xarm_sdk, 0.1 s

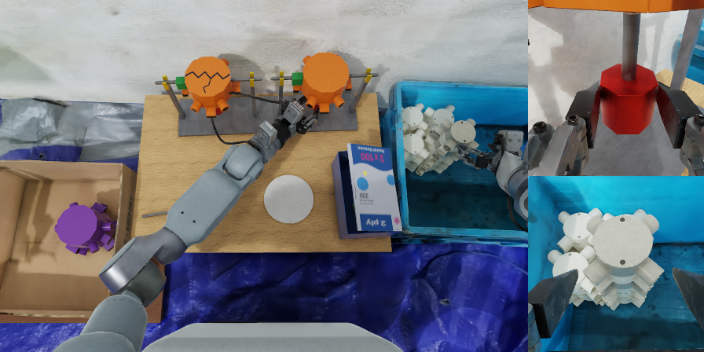R 484 -522 294, 67 0 -74, -1 -100 0, 78. L 637 -136 257, 70 -68 -20, -70 -72 0, 42. Camera 143 1 1184, 28 1 -96, 0 -100 -2
right.set_servo_cartesian([483.6, -521.7, 294.2, -179.7, -42.1, -0.5])
right.set_gripper_position(656)
left.set_servo_cartesian([636.8, -136.5, 257.0, -179.3, -78.3, -44.8])
left.set_gripper_position(353)

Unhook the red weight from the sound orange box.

right.set_servo_cartesian([483.5, -521.6, 294.1, -179.7, -42.2, -0.4])
right.set_gripper_position(662)
left.set_servo_cartesian([646.3, -137.3, 266.8, -178.8, -79.4, -45.4])
left.set_gripper_position(0)
